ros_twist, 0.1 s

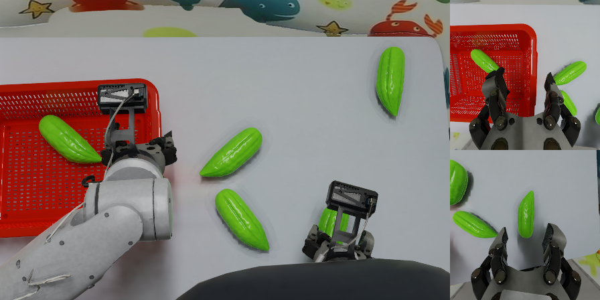R 257 -152 98, 48 -15 -86, -30 -95 0, 74. L 421 161 144, 59 6 -81, 4 -100 -4, 75. Camera 187 34 1026, 23 -1 -97, -3 -100 0

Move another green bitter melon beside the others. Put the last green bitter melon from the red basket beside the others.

right_twist: {linear: {x: 0.000, y: 0.000, z: 0.000}, angular: {x: 0.00, y: 0.00, z: 0.00}}
right_gripper: {position: 0.075}
left_twist: {linear: {x: 0.013, y: 0.151, z: 0.007}, angular: {x: 0.05, y: -0.07, z: 0.74}}
left_gripper: {position: 0.075}
